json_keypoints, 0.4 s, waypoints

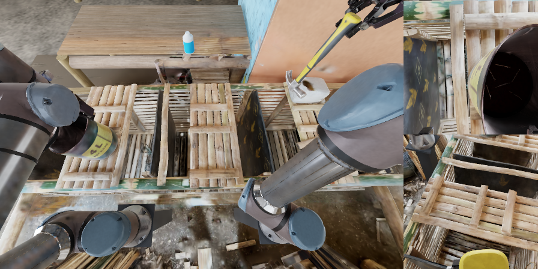R 505 -385 511, -13 48 -87, 97 26 0, 38. L 366 450 287, 10 6 -99, 5 100 7, 88. Camera 72 19 774, 41 -1 -91, -2 -100 1
{"right": {"points": [520.2, -443.2, 615.2, 476.9, -392.7, 511.2, 532.8, -377.9, 511.3]}, "left": {"points": [353.8, 442.6, 406.5, 368.0, 503.7, 290.9, 363.1, 396.5, 283.7]}}

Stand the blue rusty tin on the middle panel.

{"right": {"points": [520.3, -443.3, 615.3, 495.5, -387.9, 511.3, 514.8, -382.8, 511.3]}, "left": {"points": [353.6, 455.9, 385.8, 360.3, 515.3, 268.6, 354.6, 408.0, 263.3]}}
